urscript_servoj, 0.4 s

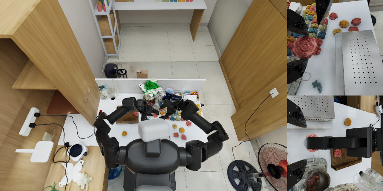R joints -41 -51 40 -127 -18 54 62, 404 -77 225, 6 63 -77, 100 -2 6, 75. L joints -53 33 -58 -99 -30 -35 -71, 406 -44 184, 4 -51 -86, 3 86 -51, 55. Camera -144 30 1395, 53 3 -85, 2 -100 -2
servoj([-0.7146, -0.8935, 0.6936, -2.2216, -0.3176, 0.9460, 1.0906]) # right
rq_move(47) # right
servoj([-0.9275, 0.5680, -1.0065, -1.7298, -0.5184, -0.6144, -1.2331]) # left
rq_move(103) # left

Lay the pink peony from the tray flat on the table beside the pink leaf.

servoj([-0.7118, -0.8825, 0.7068, -2.2138, -0.3074, 0.9419, 1.0820]) # right
rq_move(45) # right
servoj([-0.9363, 0.5610, -1.0088, -1.7233, -0.5240, -0.6265, -1.2288]) # left
rq_move(147) # left
